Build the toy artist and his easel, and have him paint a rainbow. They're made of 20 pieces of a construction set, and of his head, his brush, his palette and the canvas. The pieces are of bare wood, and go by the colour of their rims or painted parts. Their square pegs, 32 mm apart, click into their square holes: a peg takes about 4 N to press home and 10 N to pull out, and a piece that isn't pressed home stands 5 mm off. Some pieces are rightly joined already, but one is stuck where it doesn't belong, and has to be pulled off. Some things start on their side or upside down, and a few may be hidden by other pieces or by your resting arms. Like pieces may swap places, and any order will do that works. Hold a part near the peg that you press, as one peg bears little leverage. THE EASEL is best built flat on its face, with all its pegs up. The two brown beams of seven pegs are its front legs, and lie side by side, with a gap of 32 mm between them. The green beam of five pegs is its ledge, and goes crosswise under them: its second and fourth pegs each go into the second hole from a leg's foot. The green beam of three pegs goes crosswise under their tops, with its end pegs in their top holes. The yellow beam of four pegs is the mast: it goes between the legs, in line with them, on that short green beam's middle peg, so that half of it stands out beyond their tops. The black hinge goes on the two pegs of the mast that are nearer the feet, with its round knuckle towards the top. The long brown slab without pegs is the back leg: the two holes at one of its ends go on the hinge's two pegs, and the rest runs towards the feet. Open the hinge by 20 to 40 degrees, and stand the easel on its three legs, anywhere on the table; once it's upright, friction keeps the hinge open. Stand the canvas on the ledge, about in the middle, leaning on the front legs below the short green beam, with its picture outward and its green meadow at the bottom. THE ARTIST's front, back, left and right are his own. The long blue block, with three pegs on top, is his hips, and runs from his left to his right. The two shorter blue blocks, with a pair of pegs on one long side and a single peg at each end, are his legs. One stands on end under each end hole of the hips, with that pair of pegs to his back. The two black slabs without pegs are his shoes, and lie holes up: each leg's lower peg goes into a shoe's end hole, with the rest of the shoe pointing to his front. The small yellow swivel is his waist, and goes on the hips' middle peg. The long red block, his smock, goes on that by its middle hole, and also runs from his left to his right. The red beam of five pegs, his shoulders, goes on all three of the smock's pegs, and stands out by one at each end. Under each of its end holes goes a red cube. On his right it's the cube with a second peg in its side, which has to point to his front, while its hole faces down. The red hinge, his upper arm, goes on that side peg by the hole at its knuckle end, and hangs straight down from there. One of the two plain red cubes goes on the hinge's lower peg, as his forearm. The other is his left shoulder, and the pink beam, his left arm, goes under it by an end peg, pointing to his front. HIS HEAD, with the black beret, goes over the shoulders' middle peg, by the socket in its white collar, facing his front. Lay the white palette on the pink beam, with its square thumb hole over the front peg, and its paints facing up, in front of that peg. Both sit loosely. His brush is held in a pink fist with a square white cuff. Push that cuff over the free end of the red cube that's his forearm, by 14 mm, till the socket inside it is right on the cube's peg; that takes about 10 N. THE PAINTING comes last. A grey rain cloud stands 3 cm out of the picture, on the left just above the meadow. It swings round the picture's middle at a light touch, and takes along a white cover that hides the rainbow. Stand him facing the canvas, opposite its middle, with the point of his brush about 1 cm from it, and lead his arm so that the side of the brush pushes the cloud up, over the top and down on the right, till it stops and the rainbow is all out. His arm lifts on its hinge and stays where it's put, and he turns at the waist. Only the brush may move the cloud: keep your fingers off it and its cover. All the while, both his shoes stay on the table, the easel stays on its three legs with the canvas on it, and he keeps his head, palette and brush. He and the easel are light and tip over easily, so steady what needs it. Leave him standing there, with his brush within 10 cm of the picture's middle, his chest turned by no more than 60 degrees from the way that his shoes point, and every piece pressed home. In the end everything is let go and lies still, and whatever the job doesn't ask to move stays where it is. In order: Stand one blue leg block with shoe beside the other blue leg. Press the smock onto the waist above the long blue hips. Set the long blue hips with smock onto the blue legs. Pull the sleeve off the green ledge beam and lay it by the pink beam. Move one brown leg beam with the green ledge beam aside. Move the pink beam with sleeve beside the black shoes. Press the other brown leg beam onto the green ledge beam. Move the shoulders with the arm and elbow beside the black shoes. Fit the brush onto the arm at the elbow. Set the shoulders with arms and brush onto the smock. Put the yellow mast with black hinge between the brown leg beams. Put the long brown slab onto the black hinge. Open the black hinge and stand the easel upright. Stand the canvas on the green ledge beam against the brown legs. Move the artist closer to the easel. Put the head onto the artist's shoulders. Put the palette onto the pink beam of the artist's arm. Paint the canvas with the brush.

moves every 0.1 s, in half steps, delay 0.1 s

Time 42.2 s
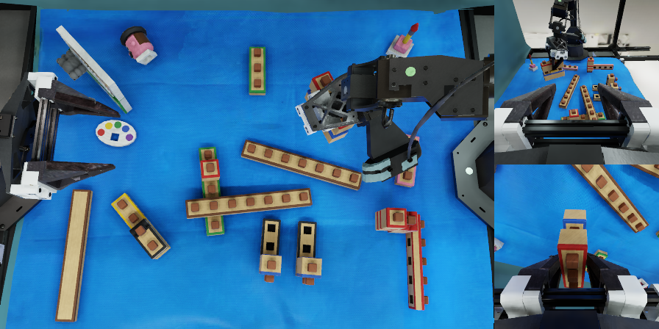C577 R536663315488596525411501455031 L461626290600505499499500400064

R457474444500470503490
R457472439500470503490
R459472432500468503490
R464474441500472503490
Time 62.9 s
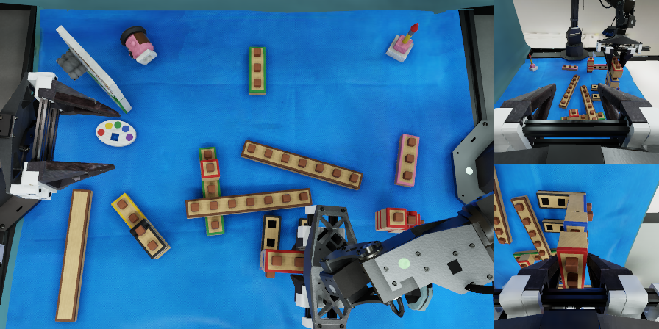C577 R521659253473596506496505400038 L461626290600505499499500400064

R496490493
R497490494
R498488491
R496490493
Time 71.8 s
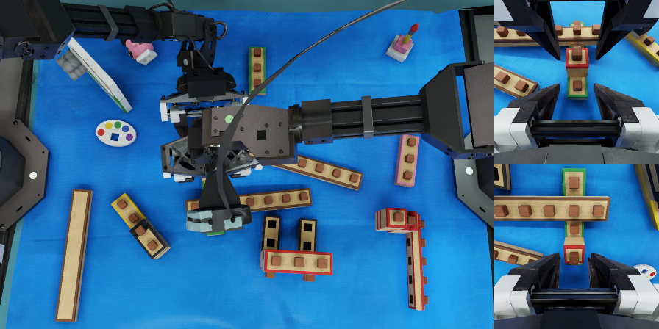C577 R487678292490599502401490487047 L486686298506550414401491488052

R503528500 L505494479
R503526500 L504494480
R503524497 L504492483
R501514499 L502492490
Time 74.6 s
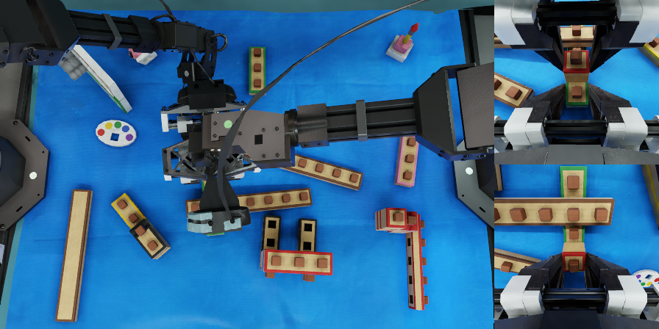C577 R486682292489599502401490487030 L486689295507550413401491487031

R481454504500502511490 L486524494504500507490
R477442505499502514490 L482536495505502509490
R477428505499502517490 L480540494507502510490
R474414505499502517490 L478546493505502512490
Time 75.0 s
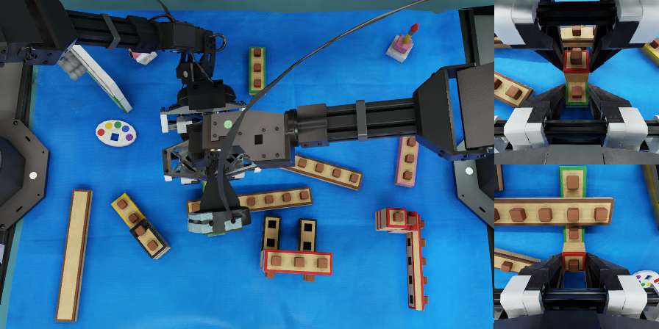C577 R486682292490599502401490486030 L486689295508550414401491486031

R474406505501502518490 L478544493505504512490
R473400506499502520490 L478544493505504512490
R473408506501502521490 L478542496505504512490
R480442505499502514490 L476542495505504512490
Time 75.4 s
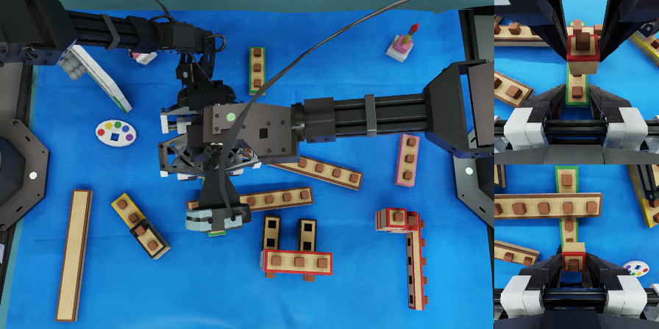C577 R485674292485599502402486486030 L486689294508550414402491485031

R490464501498502507490 L487522498505504506490
R494468500 L494508500504504502490
R494468500498502504490 L494502500
R497478500499502501490 L497498500504504499490
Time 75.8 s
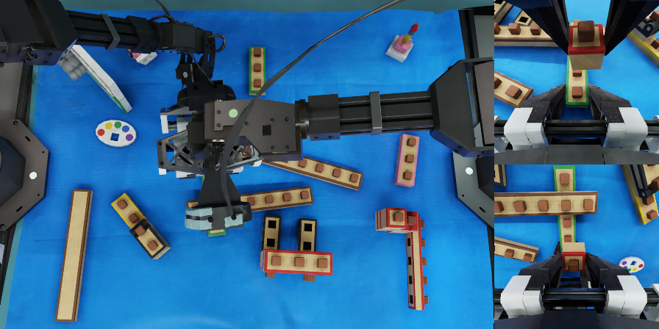C577 R485672292485599503402485486030 L486689294508550414402491485031

R501490499499502499490 L499492501
R499494499499502499490 L501488501503502497490
R499500499 L503486503
R499504499499502499490 L504482502502502496490
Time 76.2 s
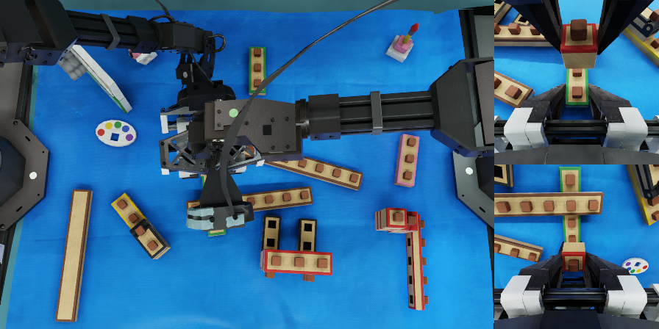C577 R487672292488599503402488487030 L486689294508550414401491486031

R500508497 L506480503503502494490
R502510496497500497490 L504484502
R502512496500500497490 L506486503502502496490
R502512493 L506486503
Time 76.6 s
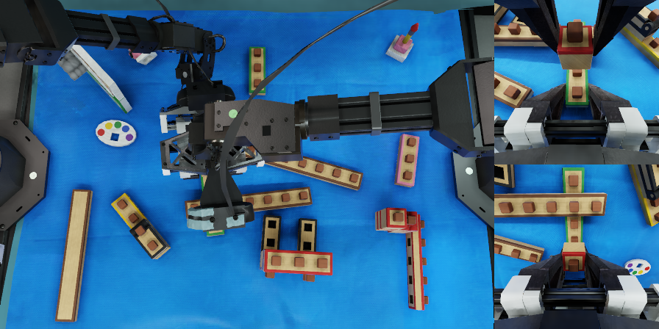C577 R487673292489599502401489487030 L485689294507550414401490486031

R499508496 L506488503
R499504496 L507486502
R499502496 L508486503
R496500496 L507490502
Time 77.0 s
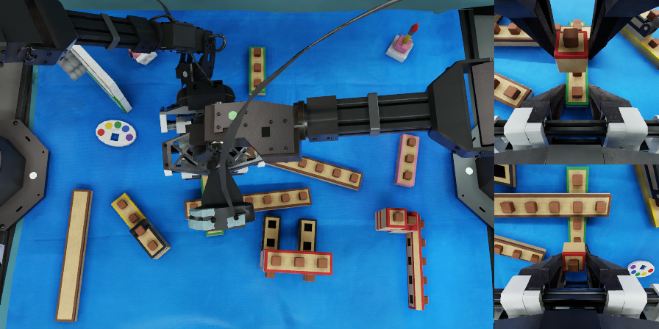C577 R488674292490599503401490487030 L485689295507550414401490487031

R495498494 L507490502
R496498496 L507488502
R494498497 L504490502
R495498494 L504490502
R496500496 L504490502
R496498496 L504490502
R496500496 L504490502
R496500496 L504490502
R496498496 L506490500
R496500496 L506490500
R496498496 L504490502
R496500496 L504490502
R496498496 L506490500
R513474499497506503490 L506490500
R531452501494512505490 L504492502
R551436502495514507490 L506490503500500497522
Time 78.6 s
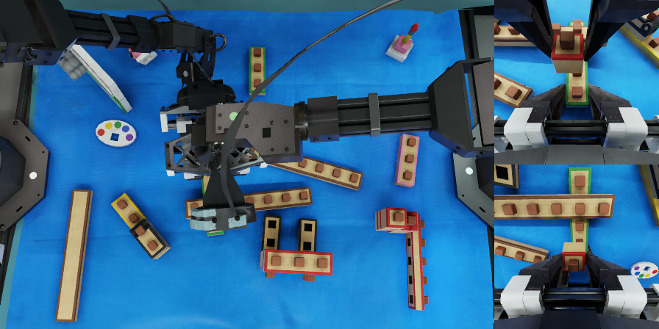C577 R490674292491600502401492488030 L486689295507550414401491487031

R562436502497514506490 L504492502500500497522
R564450504497512503490 L503492500500500497518
R569460504497512500490 L502488509
R573464506497512500490 L501480516
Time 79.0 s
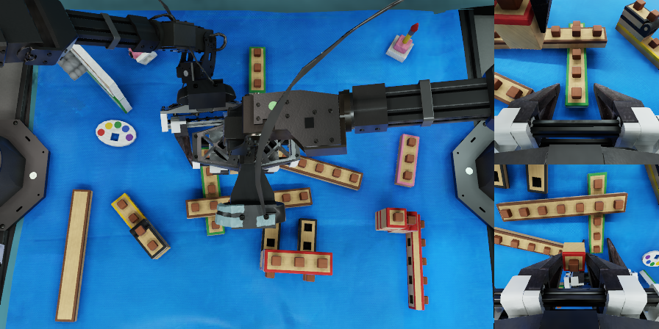C577 R501667292491600502400491496030 L486688295507550413401491487051

R575466504497514500490 L503476521503500497500
R576474503497514500490 L501472534
R578482505497512500490 L500472541
R581488502497510497490 L500470547
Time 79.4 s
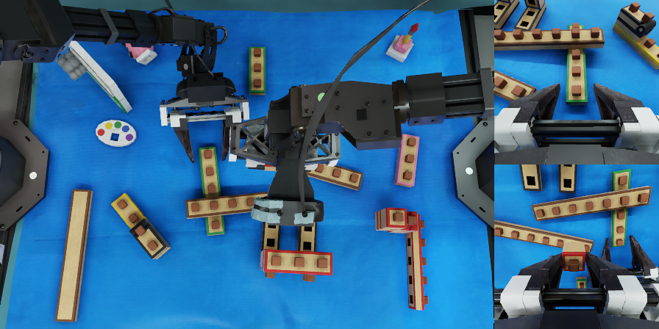C577 R515662292493600502400493503030 L486686297506550413401491488051

R581492502497512497490 L503464541506496495500
R581496502499512496490 L504458537507496493500
R581498502500512497490 L507452531507498490500
R581502502500510497490 L510440526509498486500
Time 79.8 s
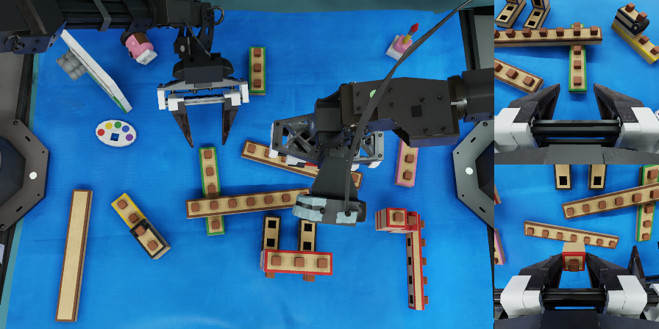C577 R530661292495600501401495509030 L486681303508551414401494487051

R581506502499510496490 L512430522513498482500
R581510502499510496490 L515422519515498481500
R552510501499508496490 L509444513511498485500
R552512501499508496490 L508444512511498485500
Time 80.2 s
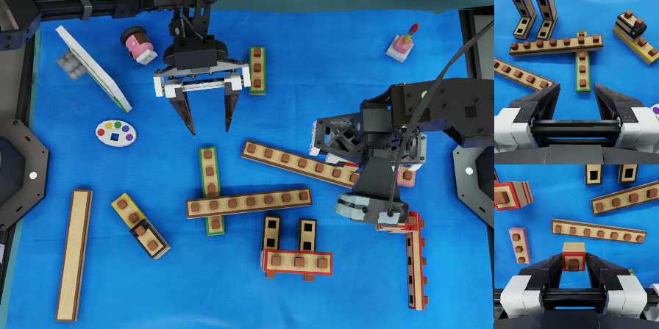C577 R544661292497600502401497514030 L487670305512555418401503487051

R564518501499508496490 L507438510512498483500
R575518502499510496490 L508424512514498479500
R579522500499512496490 L508422509515498478500
R581526499499512496490 L507420507515498478500
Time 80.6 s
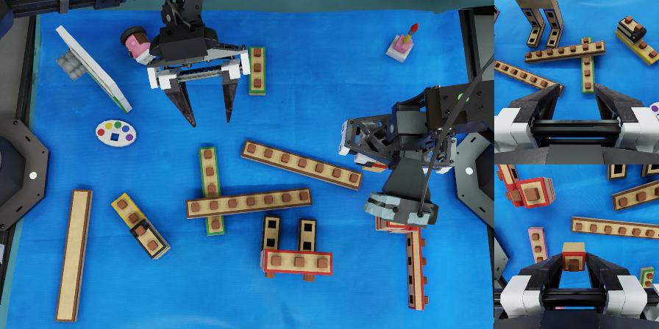C577 R556663292499600502402498518030 L488660306518559421402513488051

R575526499499512496490 L505424509515498478500
R564528498499510496490 L503420506515498478500
R555532498497508494490 L500416503515498475500
R541528497499504496490 L500428503514498479500
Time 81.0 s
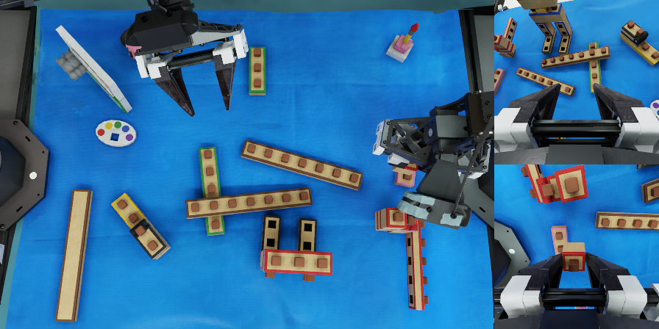C577 R568667292499600501403499524030 L488647306525562426404525489051

R524532497499500496490 L497426500512498478500
R511536498502498496490 L494422497514498476500
R506536495502496496490 L494426497512498478500
R502532493502494496490 L492424497514498479500
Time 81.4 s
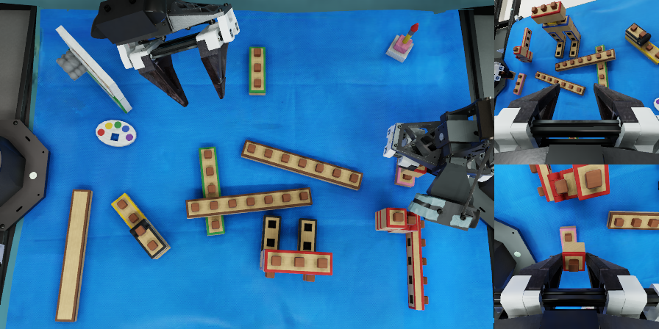C577 R573671292499600502403498524030 L487635305532564430408538492051

R502530493500492494490 L490426495514498479500
R502528493500494494490 L489428494514498479500
R503520494500496494490 L493452498508498485500
R502514496 L496462498506498489500
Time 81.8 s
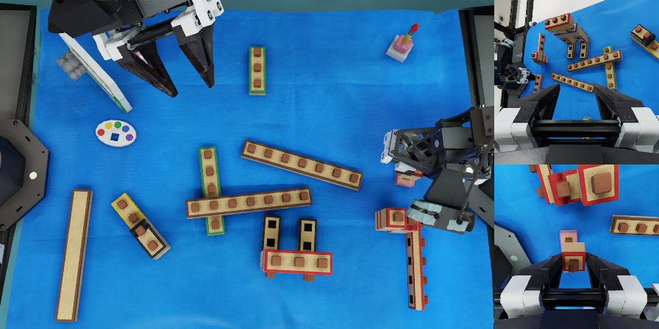C577 R573675292499600502402499522030 L484623303539565435413548495051

R501510499 L496464498506498489500
R503510497 L496462498506498489500
R503510497 L497468500505498490500
R501510499 L497474500505498493500
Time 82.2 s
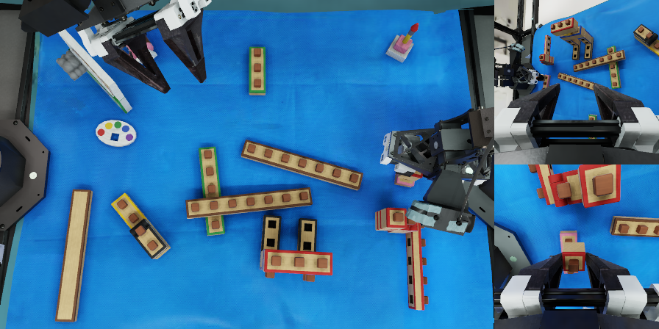C577 R573675291499600502402498522030 L482617302543565437415553497051

R501508499 L500478500505496493500
R501508499 L500480503505496493500
R503508497 L501482501503498494500
R501508499 L501486501502498496500
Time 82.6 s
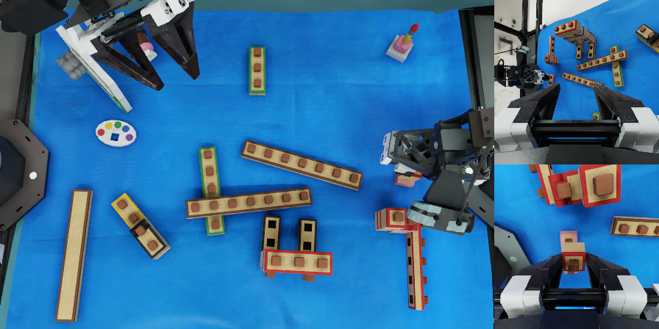C577 R573675291499600502402499522030 L481613301545565439418557499051

R503508497 L501488501
R503510497 L504492504
R503508497 L505494506
R503510497 L507496505
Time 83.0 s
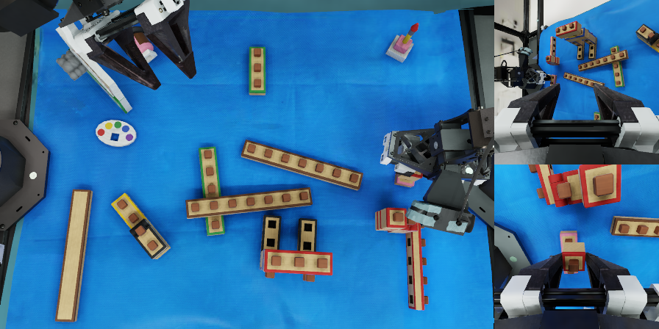C577 R573675291499600502402499522030 L480612301546565439418558499051

R500508497 L508498506
R501508499 L508498506
R503510497 L507498505
R500508497 L507498505
R501508499 L508498506
R501508499 L507498505
R502508496 L505500506
R503510497 L507498505
R501508499 L507498505
R501508499 L508500506
R501508499 L507498505
R501508499 L508500506
R506514495499496493490 L508500506
R507518493499496493490 L508500506
R509518492499496493490 L507498505
R509518492499494493490 L505498506
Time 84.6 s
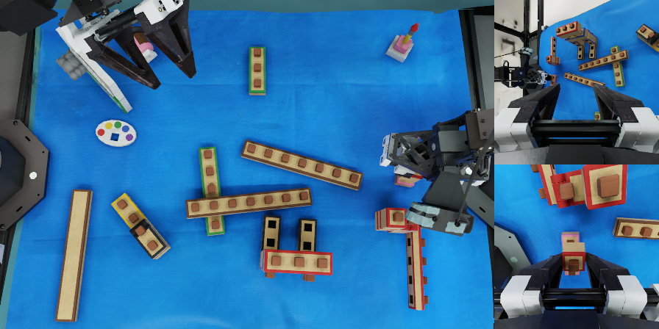C577 R573677291501600502402500521030 L480612301546565439418558500051

R509516492499494493490 L507500505
R507510496499498496490 L507500505
R501502499 L507500505
L507500505
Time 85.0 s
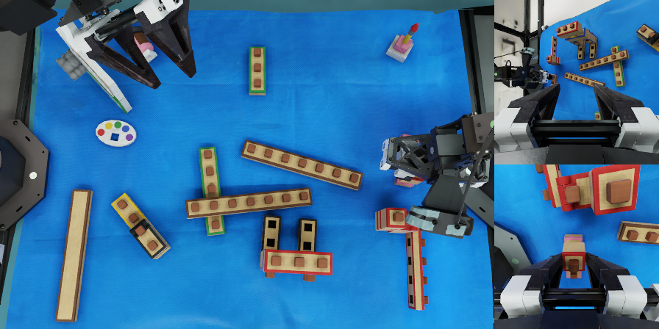C577 R574678290503600502402502519030 L480612301546565440418558500051

L507500505
L505500506
L507500505
L505500506
L505500506
L507502505
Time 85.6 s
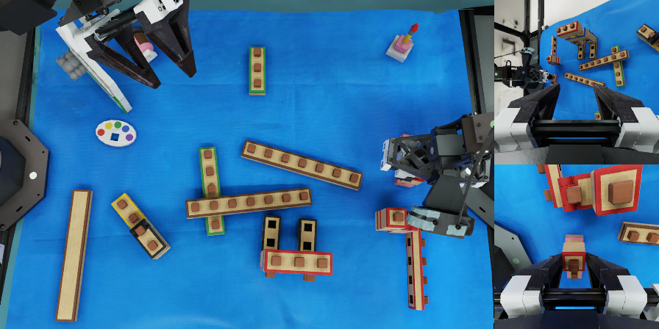C577 R575678290503600502402503518030 L480611301546565440419558500051

L505500506
L505502506
L505500506
L507500505
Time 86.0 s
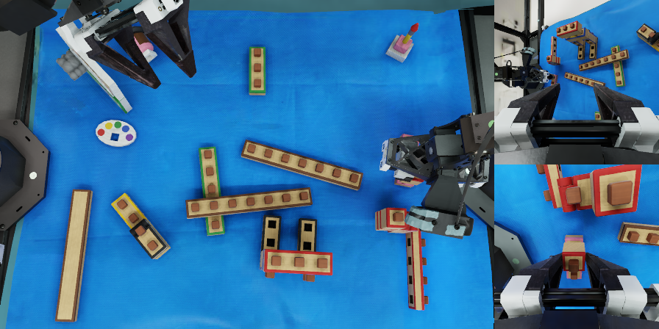C577 R574678290504600502402503518030 L480611301546565440419558500051

L506502503
L507500505
R503506500 L505500506
R504510502502500496490 L507500505
R507512499 L506500503
R507512499 L506500503
R507510499 L505500506
R507512499 L507502505
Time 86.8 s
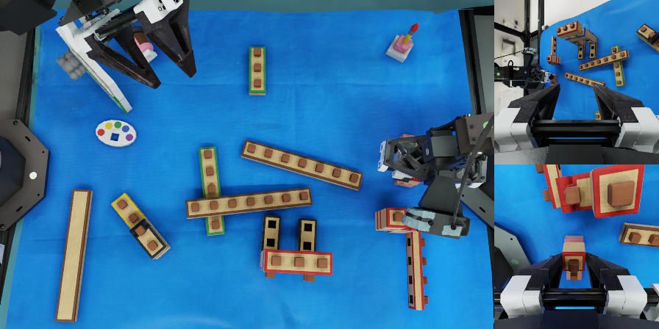C577 R574679290505600502402504518030 L480611301546565440419558500051

R507512499 L506500503
R509510498 L507500505
R509508498500500494490 L507500505
R510508499 L505500506
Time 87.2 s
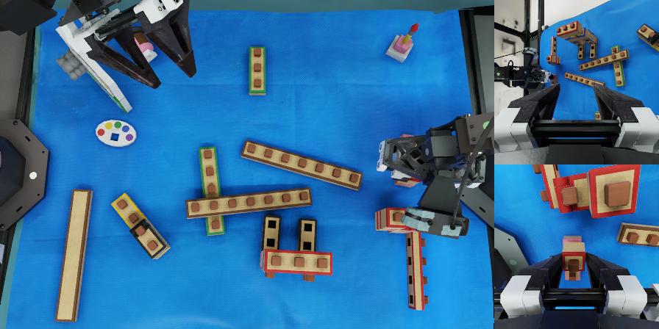C577 R574679290504600502402504518030 L480611301546565440419558500051

R510508499 L507502505
R510508499 L506502503
R509508498 L506500503
R509508498 L505502506
R507506499 L505500506
R510508499 L506500503
R510508499 L505500506
R510508499 L507502505
R509506498 L505500506
R509506498 L505502506
R509508498 L505500506
R509506498 L507502505
R500488503500500500490 L506500503
R494470505501502504490 L507500505
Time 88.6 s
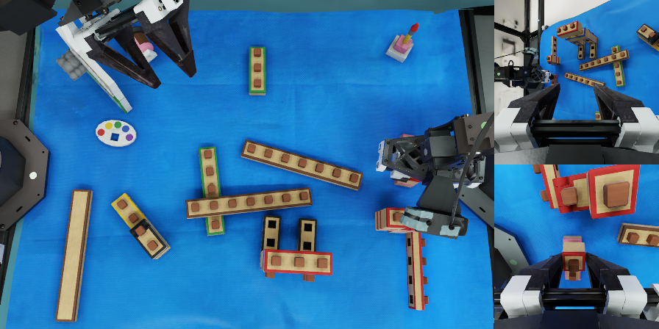C577 R574679290505600502402505518030 L480611301546565440419558500051

R490462512503508506490 L507500505
R489460521505512509490 L507500505
R498480518505510506490 L505502506
R502496511503506506490 L505500506
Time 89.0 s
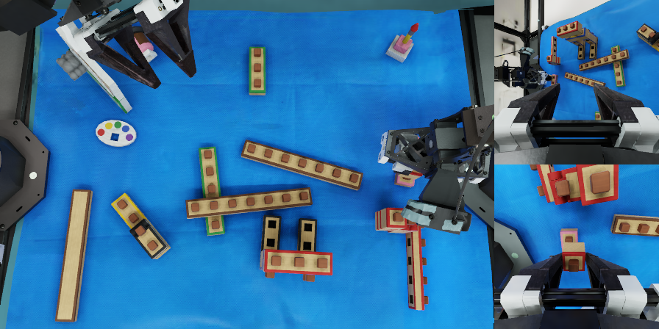C577 R572674292502600504403501522030 L480611301546565440419558500051

R504508502500500503490 L507500505
R509514495 L505500506
R509516489499494499490 L505500506
R512520486499492496490 L505502506
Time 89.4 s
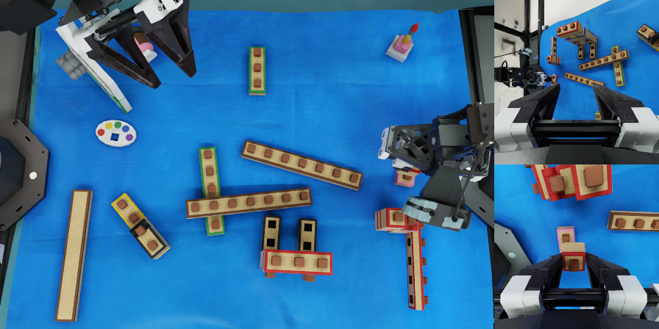C577 R572674293500600504403499523030 L480611301546565440419558500051

R510516488500494497490 L507502505
R509508492 L505500506
R509502495 L505502506
R509502498 L507502505
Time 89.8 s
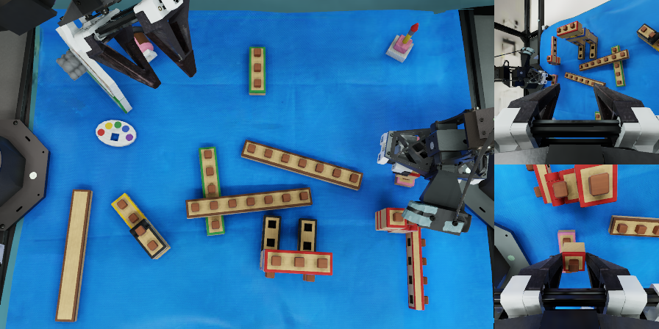C577 R572675292500600504402499521030 L480611301546565440419558500051

R507502499 L506500503
R506502497 L505502506
R506502497 L505500506
R506504497 L506502503
R506502497 L507502505
R506502497 L506502503
R506504497 L507502505
R506502497 L505502506
R506502497 L505502506
R506502497 L506502503
R506504497 L506500503
R506502497 L505502506
R506504497 L507502505
R512510495499498496490 L506502503
R517516492 L506500503
R520520489497496497490 L505500506
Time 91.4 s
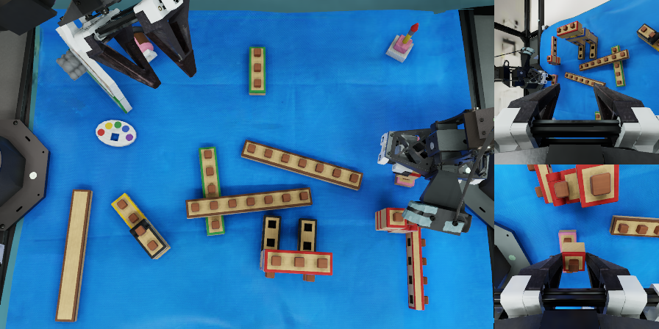C577 R572675292501600503402500521030 L480611301546565440419558500051

R517518492497496497490 L507502505
R517516492499494496490 L506502503
R520516492497496494490 L506500503
R512508495 L505502506
